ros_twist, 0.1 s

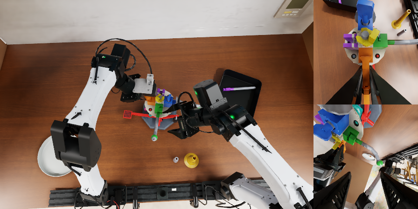R 227 -20 240, 12 73 -67, -90 -21 -39, 64. L 351 67 173, -8 -50 -86, -99 17 0, 15. Camera 30 31 903, 37 -2 -93, -5 -100 0

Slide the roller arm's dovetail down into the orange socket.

right_twist: {linear: {x: 0.000, y: 0.000, z: 0.000}, angular: {x: 0.00, y: 0.00, z: 0.00}}
right_gripper: {position: 0.064}
left_twist: {linear: {x: 0.002, y: 0.004, z: -0.027}, angular: {x: 0.00, y: 0.00, z: 0.00}}
left_gripper: {position: 0.000}
